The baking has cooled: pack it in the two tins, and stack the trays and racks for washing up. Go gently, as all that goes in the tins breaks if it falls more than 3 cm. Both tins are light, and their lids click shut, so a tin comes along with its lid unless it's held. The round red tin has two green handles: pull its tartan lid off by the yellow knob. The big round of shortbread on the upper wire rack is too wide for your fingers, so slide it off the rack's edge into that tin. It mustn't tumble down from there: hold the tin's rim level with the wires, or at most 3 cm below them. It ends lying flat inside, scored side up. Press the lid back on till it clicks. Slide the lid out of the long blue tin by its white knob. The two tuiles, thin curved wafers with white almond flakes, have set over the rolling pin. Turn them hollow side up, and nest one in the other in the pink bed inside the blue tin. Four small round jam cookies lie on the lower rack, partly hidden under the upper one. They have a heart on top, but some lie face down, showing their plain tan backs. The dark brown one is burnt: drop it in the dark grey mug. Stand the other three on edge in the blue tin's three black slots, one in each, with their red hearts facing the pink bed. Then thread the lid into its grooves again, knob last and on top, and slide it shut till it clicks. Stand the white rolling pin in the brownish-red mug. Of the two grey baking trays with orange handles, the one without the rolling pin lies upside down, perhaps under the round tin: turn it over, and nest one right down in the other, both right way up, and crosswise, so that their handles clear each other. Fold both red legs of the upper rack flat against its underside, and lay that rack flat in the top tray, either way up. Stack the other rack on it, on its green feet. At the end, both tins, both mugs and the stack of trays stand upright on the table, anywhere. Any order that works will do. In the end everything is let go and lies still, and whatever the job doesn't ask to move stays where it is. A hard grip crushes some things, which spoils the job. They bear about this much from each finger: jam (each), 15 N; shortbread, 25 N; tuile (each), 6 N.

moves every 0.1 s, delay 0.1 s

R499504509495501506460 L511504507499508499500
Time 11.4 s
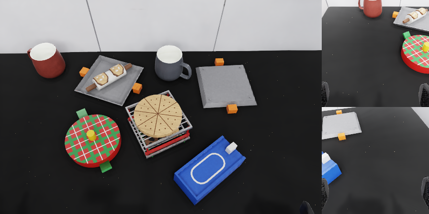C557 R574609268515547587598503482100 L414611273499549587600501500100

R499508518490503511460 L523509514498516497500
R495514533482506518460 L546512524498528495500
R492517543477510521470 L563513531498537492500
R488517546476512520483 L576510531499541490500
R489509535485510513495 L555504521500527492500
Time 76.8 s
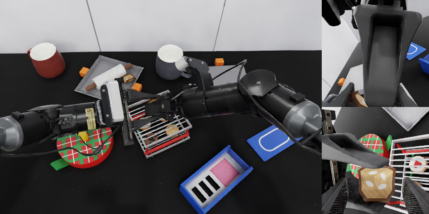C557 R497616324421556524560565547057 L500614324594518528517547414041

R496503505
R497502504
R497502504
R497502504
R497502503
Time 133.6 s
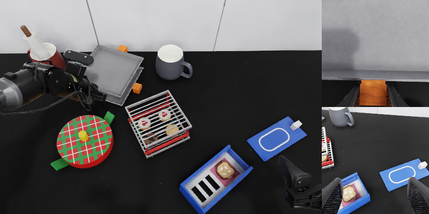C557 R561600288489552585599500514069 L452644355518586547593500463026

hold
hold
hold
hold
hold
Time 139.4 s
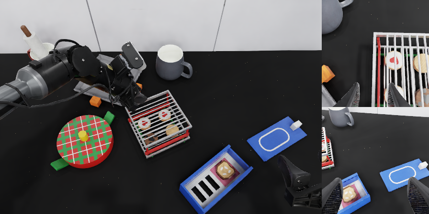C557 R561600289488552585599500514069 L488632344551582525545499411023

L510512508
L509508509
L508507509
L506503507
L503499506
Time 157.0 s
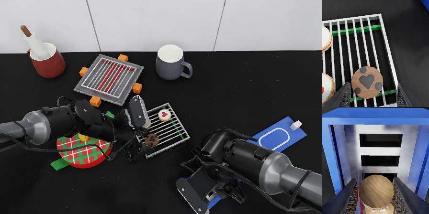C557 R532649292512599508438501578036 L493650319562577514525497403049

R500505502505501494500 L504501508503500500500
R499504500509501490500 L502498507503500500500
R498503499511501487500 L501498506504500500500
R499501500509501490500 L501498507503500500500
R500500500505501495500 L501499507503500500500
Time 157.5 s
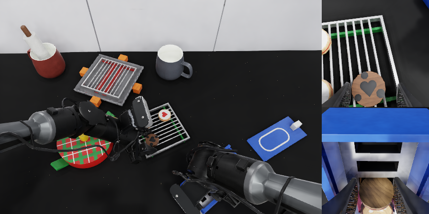C557 R532650293523596517438501579036 L495651320562577514525497403049

L500499505
L500499504
L500499502
hold
hold
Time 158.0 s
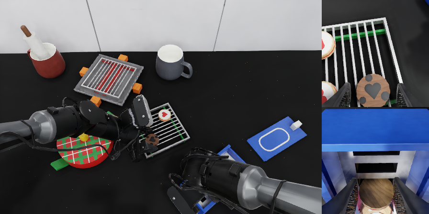C557 R532651293525595520438500579036 L495651321562577516525499403049

hold
R501499500500500499505 L500500501500500500484
R501499500500500500505 L500500500500500500484
L500500500500500500492
hold
hold
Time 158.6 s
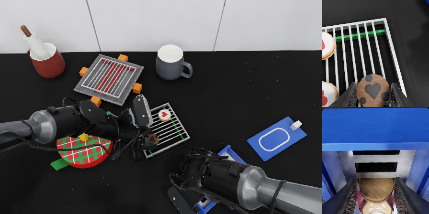C557 R532650293526595520438500579038 L495651321562577516525499403036

hold
L499492500
L499483500
R500491500501500502500 L503476507500498499500
R499483500501500504500 L507472513501497498500
R499476500502500506500 L514469532501492495500
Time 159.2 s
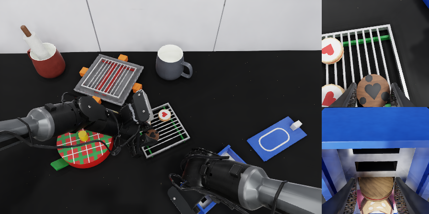C557 R532649292525595521438499579039 L496646324562576518527501404036

R497473500502500508500 L518468549501488493500
R496471503504502509500 L517469564502483490500
R495470505504503510500 L513473572502480488500
R493473512507509513500 L507474577503477487500
R492476518508515516500 L504473582505474485500
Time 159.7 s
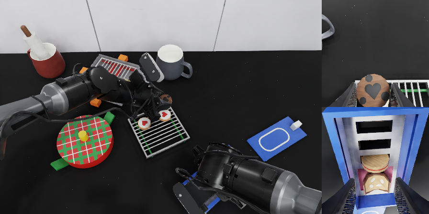C557 R532640292517595524440491579040 L504634347567567533544500410036

R486482527511523523500 L502473582507474484500
R480485535514529529500 L501473581508474484500
R471490542515531534500 L501479570508478487500
R468494545514530537500 L501483559508481489500
R464499544512529539500 L501494540507488493500
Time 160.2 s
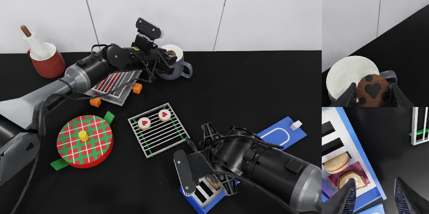C557 R528634303499593536476464590040 L508626379562549561572496430036

R463504542510527540500 L501502526505492495500
R461507540507526541500 L501510514503496497500
R461507539505524543500 L500515507502498498500
R464507537504524544500 L500508503
R467506536504524544500 L498503502
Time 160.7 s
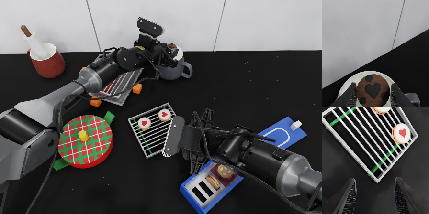C557 R514638318468579552531457585040 L509630388559543568577494436036

R474506535503524544500 L498500502
R481505536503525543500 L498499501
R490505533503524540500 L497499501
R498505530504522535500 L497499501
R504503525504519527500 L498499501
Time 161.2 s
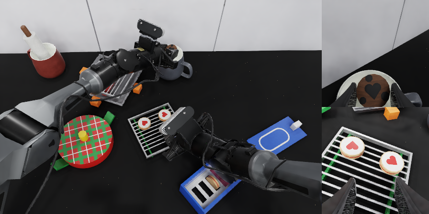C557 R505645329450556567573485567040 L509631388559543568577494437036

R506501520504515520500 L498498501
R505497514504510512500 L499497501
R504495510503506507500 L499498500
R503495507503503504500 L499498500
R502495506502502503500
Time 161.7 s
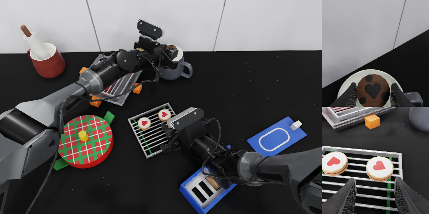C557 R506647334451545575583499555040 L509631388559543568577494437036

R502496506502502503500 L499497500
R502496506502502502500 L499498500
R501496504
R501497503
R501498502
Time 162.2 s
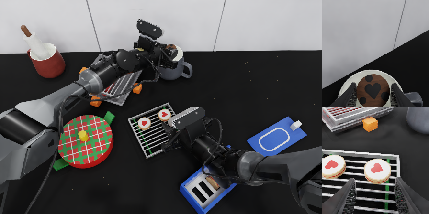C557 R507646335451543576584500554040 L508631388559542569577495437036

R500499502
hold
hold
hold
hold
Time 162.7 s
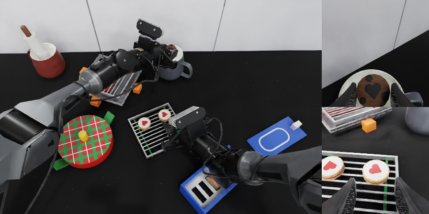C557 R507646335452543576584500554040 L508631388559543569577494437036

R496502508501496500510 L500500500500500500511
R492505515501492500510 L500500500500500500511
R490506517501492500500 L500500500500500500507
R488505514501494501500
R488505511501496500500
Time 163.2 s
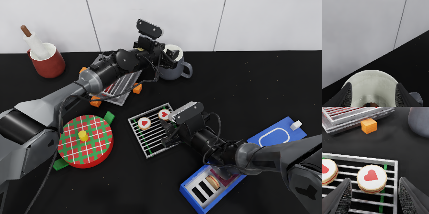C557 R506648340448543574582500558049 L508631388559542569577494437047

R489504510
R492502507
R495500503
R497500500
R497500499
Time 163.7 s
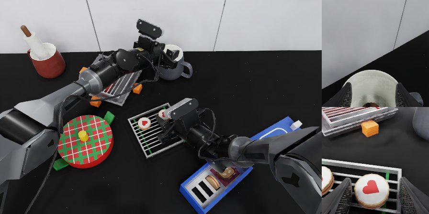C557 R503650343447542574581500559049 L508631388559542569577494437047

R497500499
R497500499
R498499499
R498500499
hold
hold
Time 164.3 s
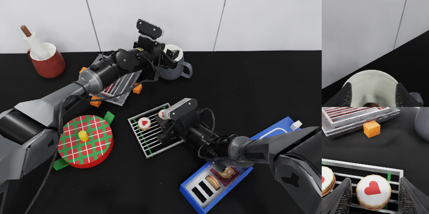C557 R503650343446542573580499560049 L508631388559542569577494437047

hold
hold
R500501499499500500484
R500500500499500500484
R500500500500500500492
hold
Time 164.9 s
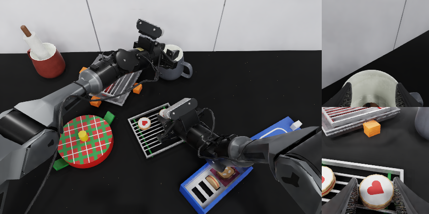C557 R503650343446542573580500560036 L508631388559542569577494437047

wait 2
R500492500
R500484500
R502481499496502501500
R504480499494504502500
R509485495485510503500
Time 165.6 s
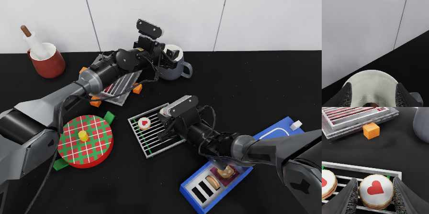C557 R503647343447544572581501559036 L508631388559542569577494437047

R513491490477515504500
R517495483470520505500
R520497477466524507500
R522496469465527507500
R523494464465529507500
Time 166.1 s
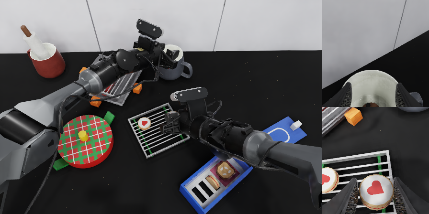C557 R509644337461566564592522534036 L508631388559542569577494437047

R524492459466531506500
R524490455467532505500
R524487449468533504500
R524484446468534504500
R524483441469534502500
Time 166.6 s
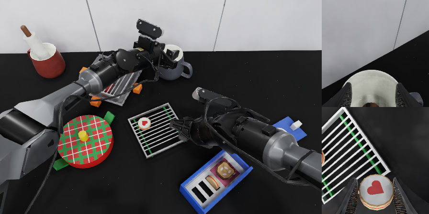C557 R519640320480589541592531478036 L508631388559542569577494437047

R524482438470535501500
R520485439473532500500
R517488443475529499500
R510496455480522499500
R506502464484516500500
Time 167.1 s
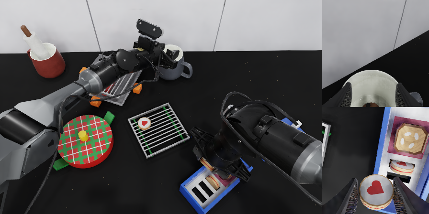C557 R528634297491599511571514431036 L508631388559542569577494437047

R502511478490509500500
R502519485493505499500
R502525490495502498500
R501528493495501498500
R500528495496501498500
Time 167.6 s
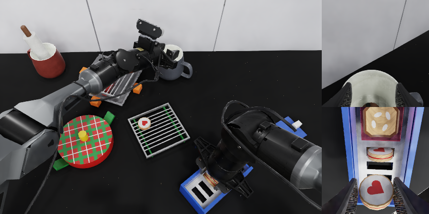C557 R529639291493600502563506423036 L508631388559542569577494437047

R500527496497501498500
R500519496
R500511496
R500506496
R501505496
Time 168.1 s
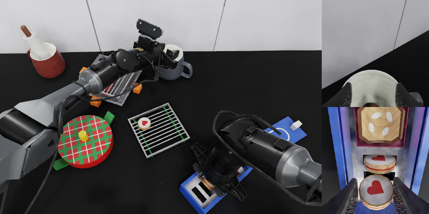C557 R528645291494600500563504423036 L508631388559542569577494437047

R501505495
R501505496
R501504496
R501502497
R500501498
hold
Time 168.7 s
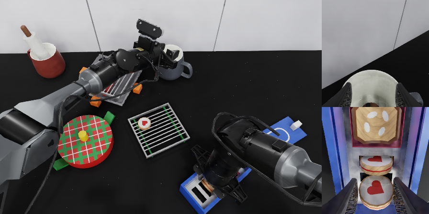C557 R529646290495600499563502422036 L508631388559542569577494437047

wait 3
R499502499
R498503499
R497504498
R497505498
R497505498
R497505498
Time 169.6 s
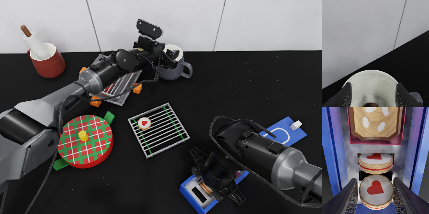C557 R528648289495600499563502422036 L508631388559542569577494437047

R498505500497500504500
R500505501494500508500
R502504502491499512500
R503503502489499514500
R502501501492499510500
